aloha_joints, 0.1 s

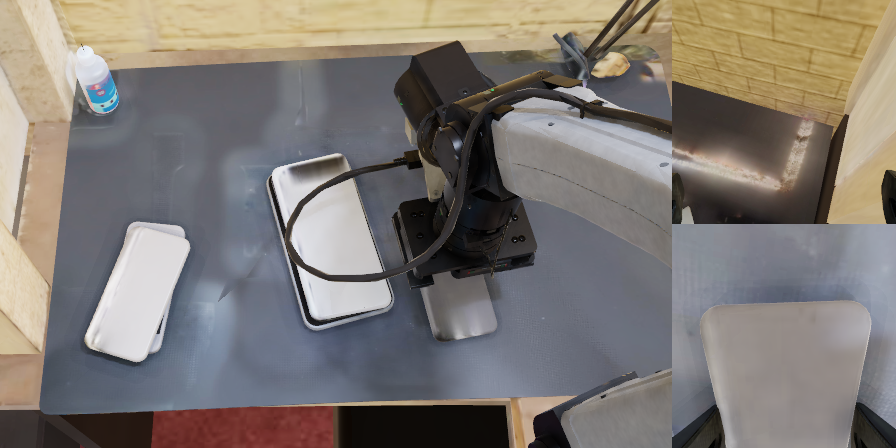R joints 3 84 40 -46 0 12, 208 -218 16, -1 0 -100, -15 -99 0, 60. L joints 19 51 65 -49 16 10, 271 274 313, 83 -1 -56, 0 -100 2, 98. Camera -5 4 721, 37 -18 -91, -36 -93 4
[0.332, 0.893, 1.139, -0.861, 0.283, 0.170, 1.00, 0.058, 1.470, 0.691, -0.801, 0.001, 0.206, 0.62]

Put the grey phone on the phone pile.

[0.332, 0.893, 1.139, -0.861, 0.283, 0.170, 1.00, 0.057, 1.429, 0.713, -0.821, 0.000, 0.205, 0.56]
